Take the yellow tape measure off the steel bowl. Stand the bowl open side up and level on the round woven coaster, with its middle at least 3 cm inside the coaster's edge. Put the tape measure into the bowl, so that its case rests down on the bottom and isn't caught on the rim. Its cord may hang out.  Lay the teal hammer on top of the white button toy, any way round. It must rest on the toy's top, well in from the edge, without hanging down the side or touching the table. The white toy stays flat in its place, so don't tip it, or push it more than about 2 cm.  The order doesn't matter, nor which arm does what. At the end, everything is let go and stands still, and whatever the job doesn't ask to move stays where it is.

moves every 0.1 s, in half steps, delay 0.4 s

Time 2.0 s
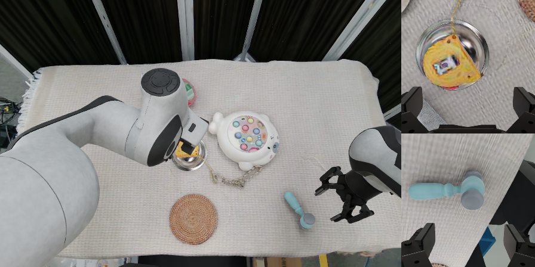C568 R586676268466588467532477408065e568546204 L483675314500600501450500414085e444548224

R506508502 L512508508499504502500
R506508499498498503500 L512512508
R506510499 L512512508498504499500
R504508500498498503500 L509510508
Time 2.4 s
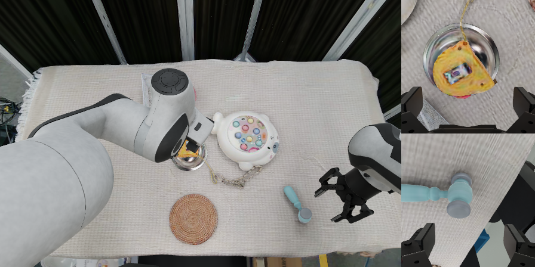C568 R588680268464586463536476410065e569547210 L487679317500600501446500416085e446549228

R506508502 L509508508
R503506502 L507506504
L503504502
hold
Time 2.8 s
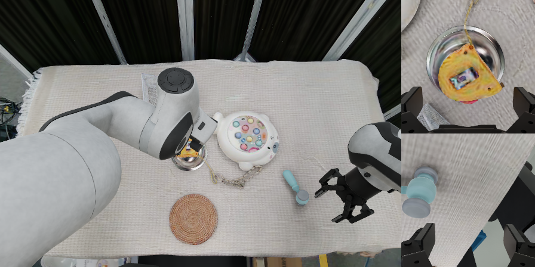C568 R589681268463585462538476411065e569548212 L489681318500600500444500417085e447551231

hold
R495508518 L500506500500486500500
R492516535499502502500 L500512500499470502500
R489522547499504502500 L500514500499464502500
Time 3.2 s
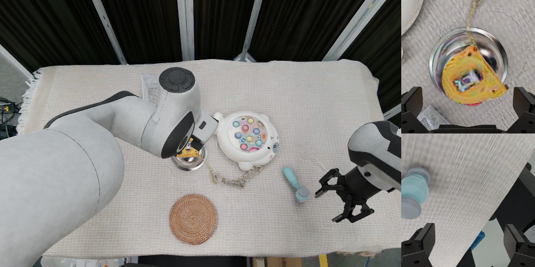C568 R589682268463584461538475411065e570548215 L490682319500600500444500417085e448551232

R488524545 L501514503502464501500
R489518543500504500500 L501512503502466501500
R489518543 L497514501502466501500
R488524533500504500500 L497514501500464500500
R487528520 L497512501500464500500
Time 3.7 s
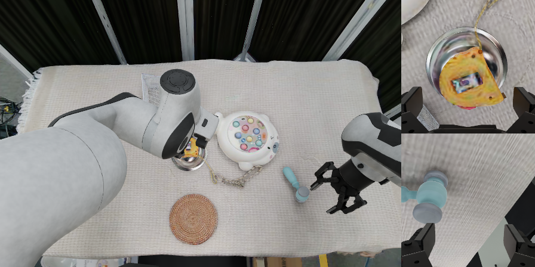C568 R587685275462584461537476410065e569551221 L490684319500600499463499407085e448552233

R487528506 L500518500500470500500
R487528501 L503526499502474501500
R489524498 L501532498500486500500
R493518496 L497530501
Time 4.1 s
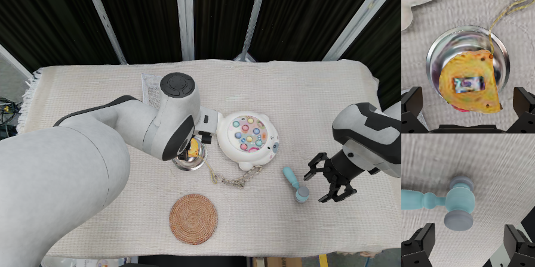C568 R585689282461584462535476409065e569554228 L489686319500600500489500401085e449553235

R495510497 L498522503
R495508497 L501516503
R495508497 L502514501
R497508498 L502514501
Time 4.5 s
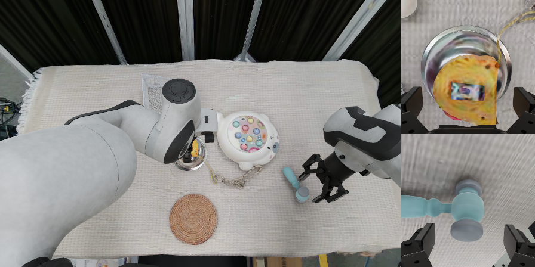C568 R583694282460584462535476409065e569556231 L490692318500600500504500400085e450554237

R497508498 L502516501
R497508498 L501516503
R497508498 L499510502
R499504502
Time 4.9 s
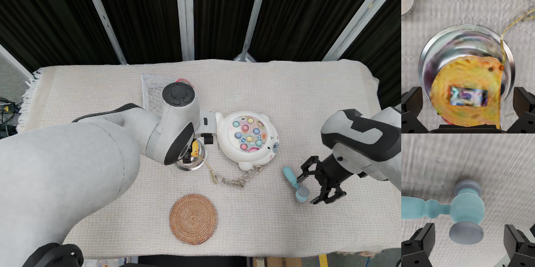C568 R582696281460584463535476409065e568556231 L489695319500600500504500400085e451555240

hold
hold
hold
hold
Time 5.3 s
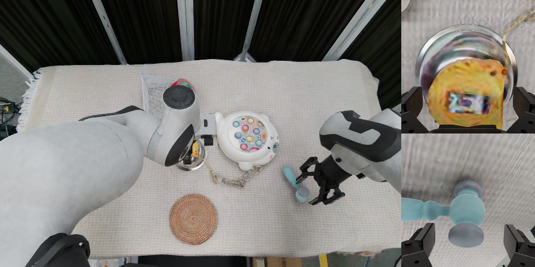C568 R582697281460584463534476409065e568556232 L489698319500600499504499400085e452557241

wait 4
R500500500500502500460 L500498500500500500460
R500500500500502500460 L500498500500500500460
R501500498500500500460 L500500500500500500460
R501500498500500500460 L501500498499500502460
R501500498500500500460 L501500498499500502460
R501500498500500500466 L500500500500498500460
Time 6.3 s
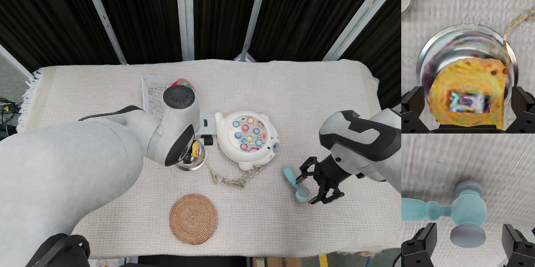C568 R581697281460584463534476409057e568556232 L489697319500600500504500400077e452556241

R501500498500500500469 L500500500500498500460
R501500498500500500469
R501500498500500500469
hold
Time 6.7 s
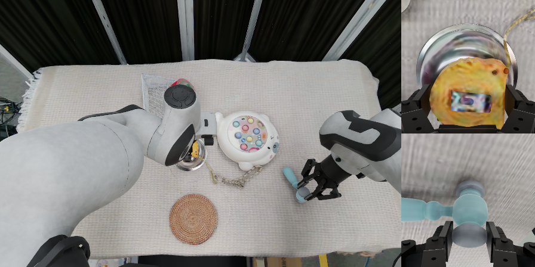C568 R581697281460584463534476409032e568556232 L489697319499600499504499400066e452556241

R500470500 L496476502
R500440500 L493450503
R490424508502502494490 L480424506500496500490
R483436513502502489490 L470420507500492500490
R469466518506500480490 L460434507500488500490
R467480526507502474490 L461442509498488499490
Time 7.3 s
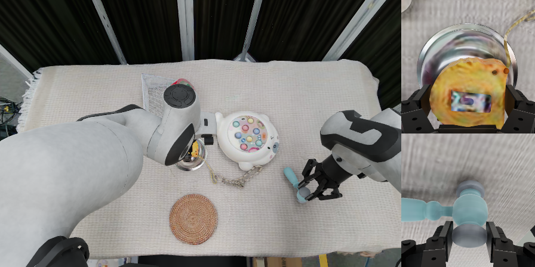C568 R582694281460584463534476409032e568555230 L489695319499600500504500400066e451556240

R473486521508502477490 L472454506498492499490
R469488523508502477490 L469454508500492500490
R465488532508504472490 L460454510500488500490
R462488530508502477490 L461460509500490500490
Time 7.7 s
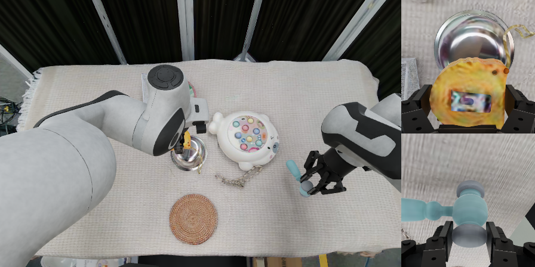C568 R578683285469589466531476408032e566550220 L482680321499600500511500401066e447551231

R462490526508502477490 L455466511500490500490
R477496528510504473490 L452474512498486499490
R477496521507502478490 L459480512498488499490
R468496520507502478490 L455484514500486500490
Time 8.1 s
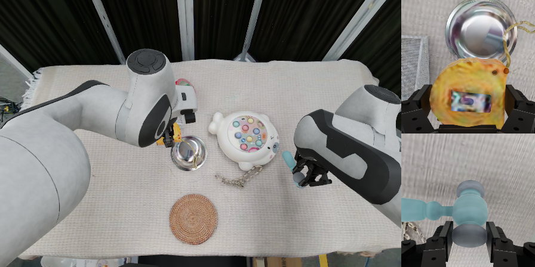C568 R571681290485595472525476406032e563548215 L475671323499600500519500402066e443548226

R481496523507502474490 L454492513500482500490
R479496522508502477490 L452496512500486500490
R467496522507502478490 L445500515500486500490
R476498530509504475490 L450506515500482500490
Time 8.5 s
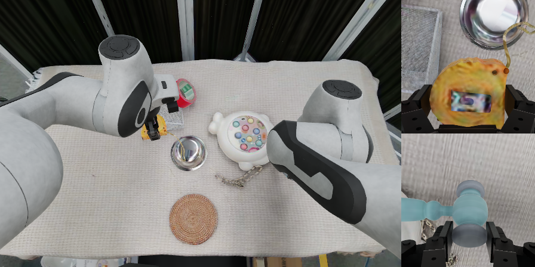C568 R566680295501597477520478405032e560547213 L465667326499600500528500404066e441547224

R476498527508502477490 L454506516500484500490
R469500526508502477490 L450514518501486498490
R476498527508504472490 L453518518501484498490
R477496525506502475490 L456518517501486498490
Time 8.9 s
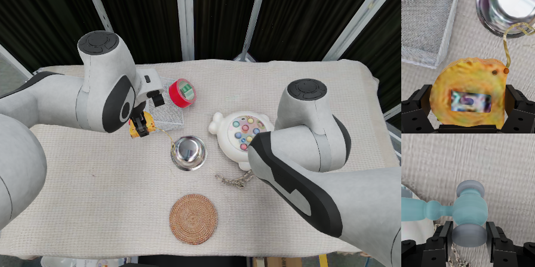C568 R561679300517597483515480403032e558548214 L455667328499600500540500408066e439548225

R469500523506502475490 L454524516500488500490
R478498527510504473490 L459530516500488500490
R481498523508502477490 L464528515500490500490
R471502524507502478490 L464536515501492498490
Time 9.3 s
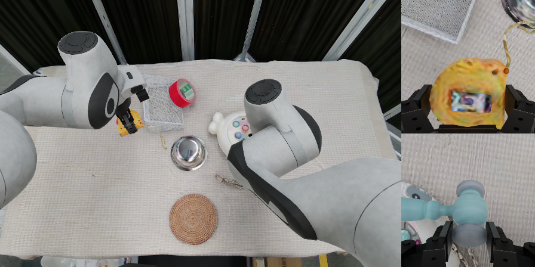C568 R556680305534593489511484402032e554549218 L444670331499600500550500414066e438549228

R473500531509504475490 L473540513501490498490
R472500529508504477490 L472542511500492500490
R463506529506504475490 L468548513500492500490
R469504534510504473490 L473546513501492498490
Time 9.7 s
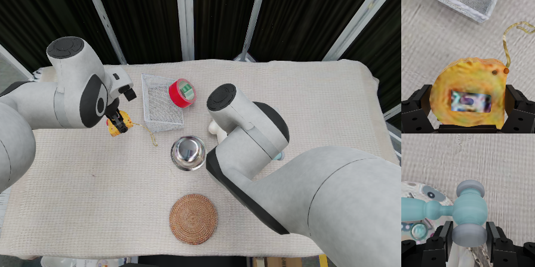C568 R550680309549587493507488401032e549552224 L435677334499600499557500418066e437551234

R471506531508502477490 L474544512501492498490
R466510523508502477490 L475552510501494498490
R478506524510504473490 L484548511503494499490
R481506523508502477490 L485542509
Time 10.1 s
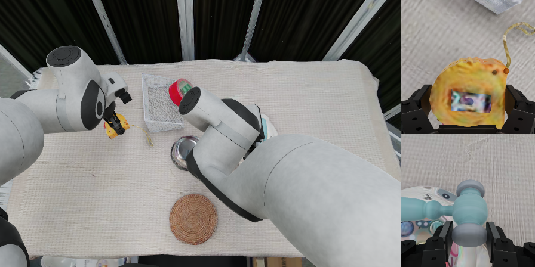C568 R545681315563578497504493400032e542557230 L429686335499600499562500422066e436554241

R480522516503502488490 L490538508500498500490
R492524512503502495490 L497528508
R495524511 L498526506
R490524508 L498524503501498498490
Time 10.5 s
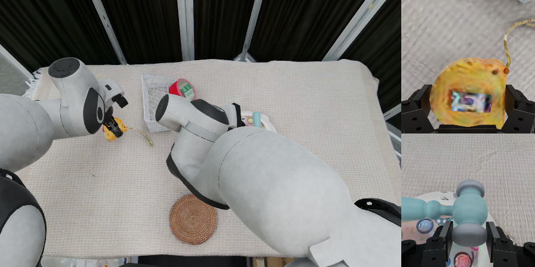C568 R539683319576566500502498400032e534564237 L423697337499600500566500425066e436559248

R491512506501500498490 L498514503
R495508504 L500510504
R497510501 L502510504
R497512501 L502514504
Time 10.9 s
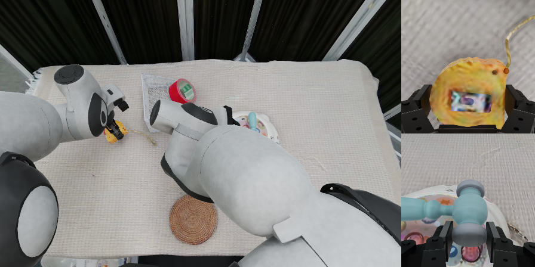C568 R537689321578562500501499400032e530569241 L422704337499600499567500426066e436562253

R496512502 L502514504
R498510503 L502512504
R498508503 L502508504
R498502503 L502502504
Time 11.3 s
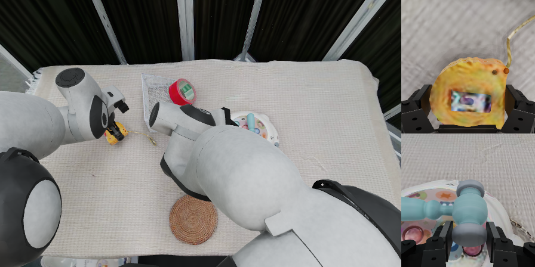C568 R537691322578562500501499400032e529571242 L422706337499600499567500426066e435564254

R498498503 L502498504
R498498503 L502498504
hold
hold
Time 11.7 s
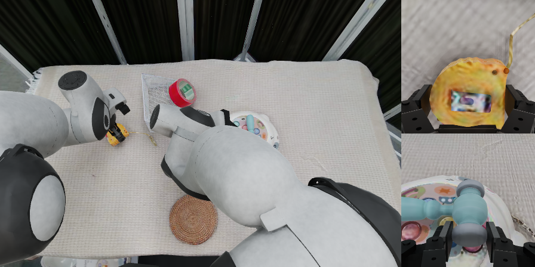C568 R537694322579562501501499400032e528572243 L422709337499600499567500426066e435565256

hold
hold
hold
hold
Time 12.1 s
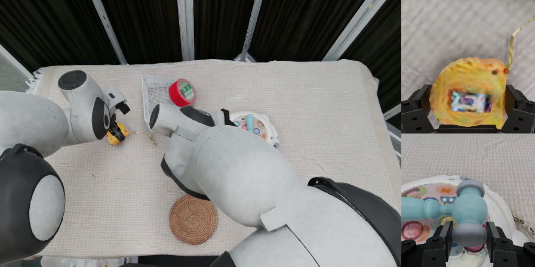C568 R537693322578562501501500400032e528573243 L422709338499600500567500426066e435565256

R500498500501500498529 L500500500500500500519
R500500500500500500529 L500500500500500500519
R500500500500500500529 L500500500500500500519
R500500500500500500521 L500500500500500500513
R481486500500500500512 L502470497500500500505
R462472500 L504442498
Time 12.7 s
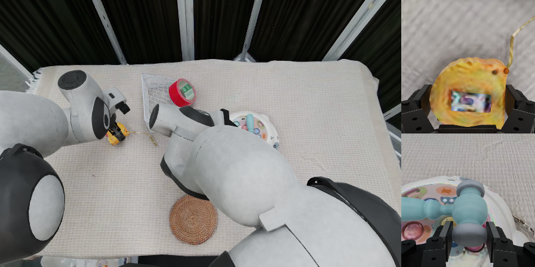C568 R537693322579562501501500400035e528573243 L422709338500600500567500426069e435565256

R452456498499500502500 L515432488499492494500
R458454495497500505500 L522448481495482490500
R472450499497498512500 L536472473495476482500
R476446501496496517500 L544474476494472480500
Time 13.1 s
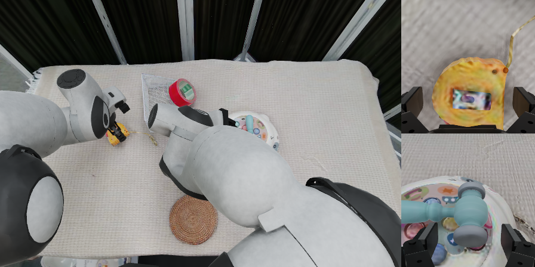C568 R535692322579562501501500400060e528572243 L422705338500600500567500426085e435564254

R478446500497494524500 L548474469495470478500
R481452497496492528500 L550478466495470478500
R484470499495492530500 L545486470495472478500
R484480499494492527500 L539490475494472480500
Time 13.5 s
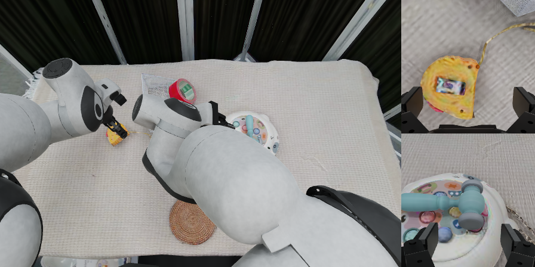C568 R526682323575566501503499400060e528569239 L428695335510599497577491436085e435558247

R481498500494492527500 L537490479494470480500
R482506498496492528500 L539492475495470478500
R485510498495492530500 L544492471495470478500
R487510499496492528500 L542494472495472478500
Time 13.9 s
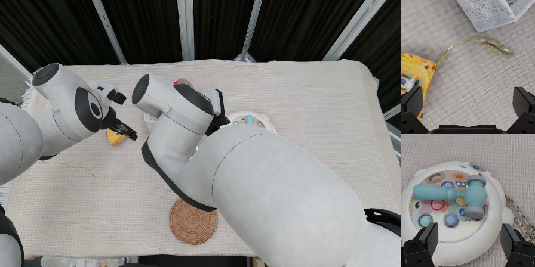C568 R522673323561579503508497400060e535561233 L438691329526596497586475455085e434554241

R484512499496492528500 L543494473494472480500
R483514496496492528500 L542496475494470480500
R482524498495492530500 L542498475494470480500
R484534499496492528500 L542500472495470478500
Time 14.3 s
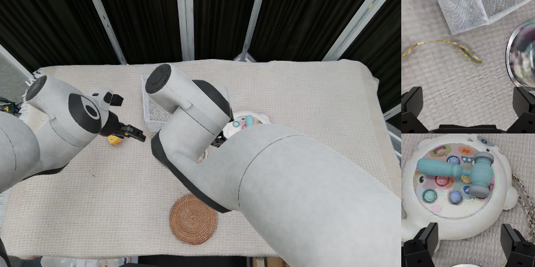C568 R518674324544590503515496401060e540558231 L446689324542591501588460476085e434553238

R481552500496492526500 L539504473496474481500
R481556500496494521500 L534504477496478483500
R483548501498496518500 L527504484497482486500
R487536501499496513500 L520504487499486490500
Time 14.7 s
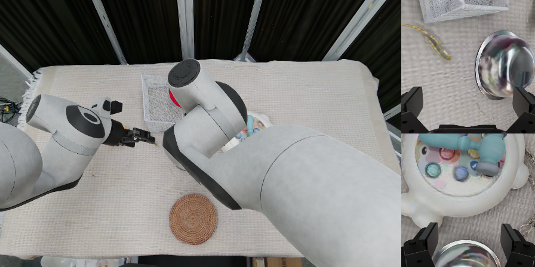C568 R514678324524597503521497402060e544557230 L456688319555583507584445497085e434551234

R491528499498496511500 L513504487497488493500
R493526500498498511500 L511504490499490494500
R494520501499498509500 L509502494498492496500
R497514498498498506500 L507504493499494497500
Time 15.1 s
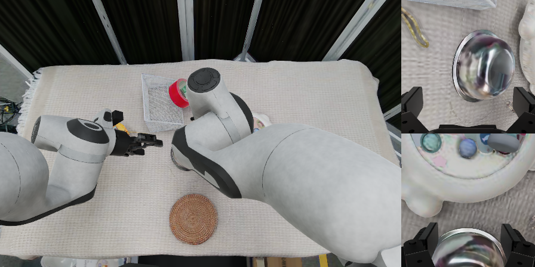C568 R511689325510599501525499403060e545559235 L462689315563577514576436511085e435550233

R495514497500498504500 L507504493499494497500
R494514498500498504500 L506504494499494497500
R496516500500498507500 L505504492498496496500
R496514500498500506500 L504502493498496499500
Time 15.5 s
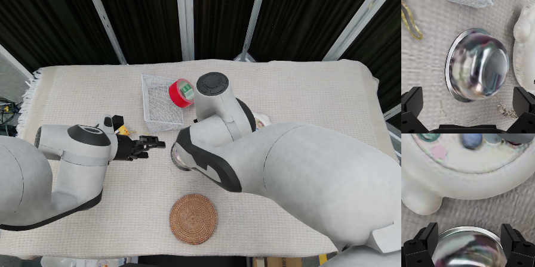C568 R510694325504600500527499404060e545561238 L465689314565574517572433517085e435550233

R497506501 L503502495
L500502496
hold
L497502498
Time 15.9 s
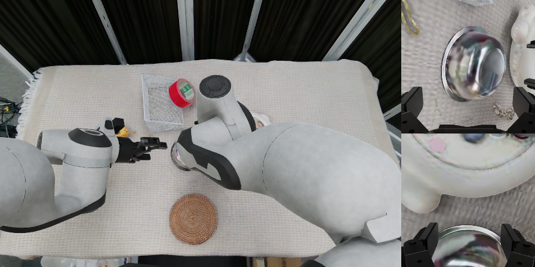C568 R509697325501600500528500404060e546562239 L466690313567572519569431520085e436550233

L498502499
hold
hold
hold
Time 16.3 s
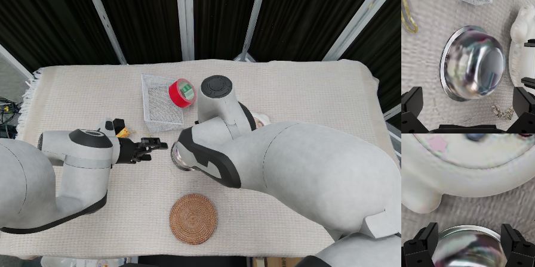C568 R509697325500600500528500404060e546563240 L467690312566572520569431520085e436550232

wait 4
R496516500500500500525 L503520499498500499460
R489532498500498500525 L506538502499500497460
R487544499502500501522 L507552504501500498460
R486544503503500499513 L506550509502500501460
R492536505501500498505 L506542509502500501460
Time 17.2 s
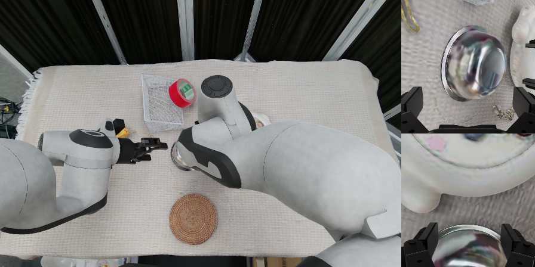C568 R509697325500600499528499404061e546563240 L467690312566573520570431521083e436551233

R494536506 L508542505500500500460
R497534505 L504542505501500498460
R500532504 L502538504500500500462
R487520501 L512522508501500498471
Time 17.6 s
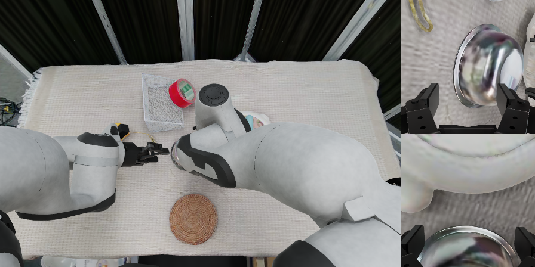C568 R507705324500600499529499404085e544566244 L468699312566572519569431521051e436555241

R475512498 L524510511500500500480
R473506497 L527502510500500500488
R481504497 L521502508
R488502500 L515504507
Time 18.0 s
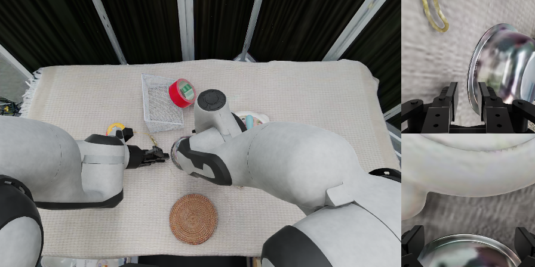C568 R506711324500600499529499404085e543569247 L469707313566572519569431521016e436559248

R486502500 L515504507
R482504495 L504504500
R473504490 L494502494
R461504482 L483502486
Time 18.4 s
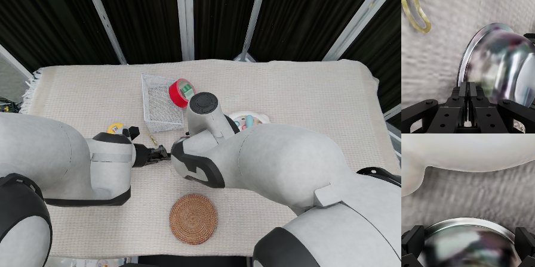C568 R501712323500600499529499404085e541570247 L473707314566572519569431521001e437559249

R456504479 L476500482
R455502478 L476498482
R455502478 L476496482
R451502476 L472496480
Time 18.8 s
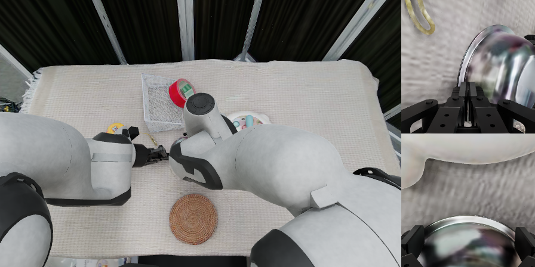C568 R499712322500600499528499404085e540570247 L471708314566573520570432522001e437560249

R448502474 L469496478
R447502476 L469496478
R445502474 L469496478
R447502476 L468496480
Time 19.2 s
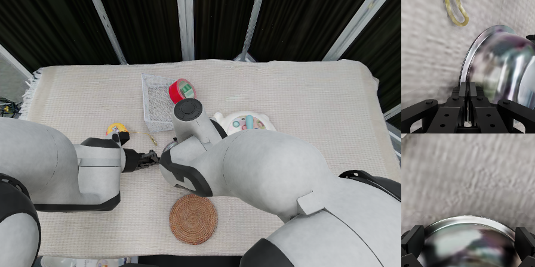C568 R492712318500600499528499404085e537570245 L464708310565573519570432522001e434558248

R447502476 L469494478
R450502478 L472496480
R457502482 L477496483
R467502488 L489496491
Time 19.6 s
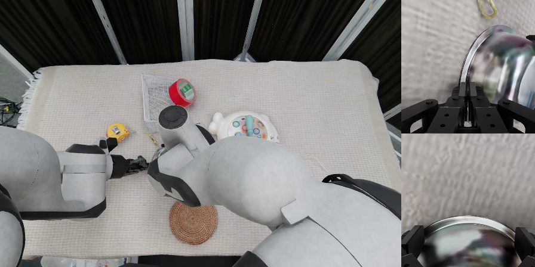C568 R483712313500600499528499404085e533570244 L455708305565573519570432522001e431557246

R473502490 L494496494
R473502490 L495496492
R473502490 L495496492
R475502491 L497496493
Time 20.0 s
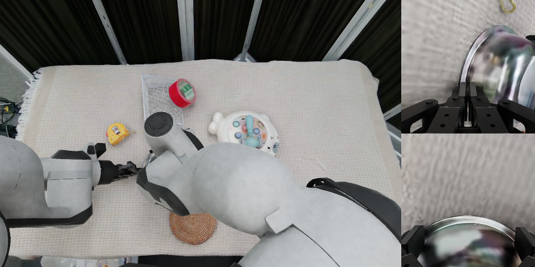C568 R476712309500600499528499404085e530571242 L448708301565573519570432522001e429556244

R478502493 L500496496
R477502492 L499496494
R475502491 L496496495
R477502492 L498496496
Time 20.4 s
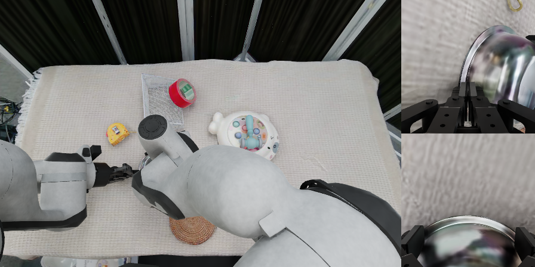C568 R473712307500600499528499404085e529571242 L445708299565573519570432522001e427556243

R483502496 L506496499
R488502500 L511496502
R488502500 L511496502
R488502500 L511496502
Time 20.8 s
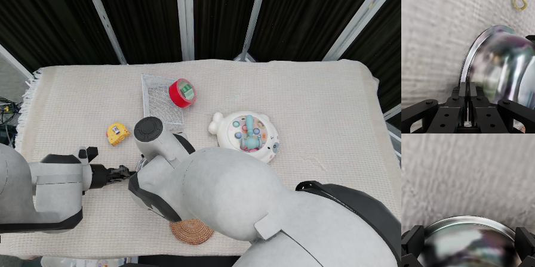C568 R470712306500600499528499404085e528571241 L442708298565573519570432522001e427556243

R489502498 L511496502
R491502499 L512496500
R491502499 L512496500
R489502498 L512496500
R489502498 L512496500
